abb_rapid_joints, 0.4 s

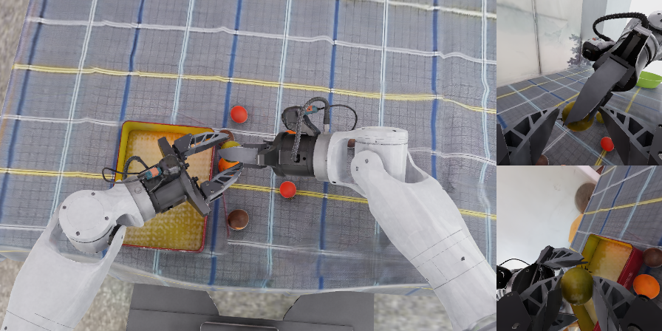R joints -67 -55 46 -90 87 48 16, 386 41 164, 8 92 -38, 37 -39 -84, 30. L joints 106 -63 -79 -107 -17 6 -36, 387 40 170, 58 -79 -21, -79 -60 7, 50. Camera 148 -12 1035, 25 2 -97, 10 -100 0
T_ROB_R: MoveAbsJ [-66.5,-54.6,45.6,-90.0,86.9,48.1,15.7], vmax, fine, tool0;
T_ROB_R: g_MoveTo 30.1;
T_ROB_L: MoveAbsJ [106.0,-63.2,-78.5,-107.1,-17.4,6.3,-35.7], vmax, fine, tool0;
T_ROB_L: g_MoveTo 49.7;

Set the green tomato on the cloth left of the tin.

T_ROB_R: g_MoveTo 24.9;
T_ROB_L: MoveAbsJ [105.5,-63.6,-78.1,-106.7,-17.3,6.9,-35.5], vmax, fine, tool0;
T_ROB_L: g_MoveTo 38.9;
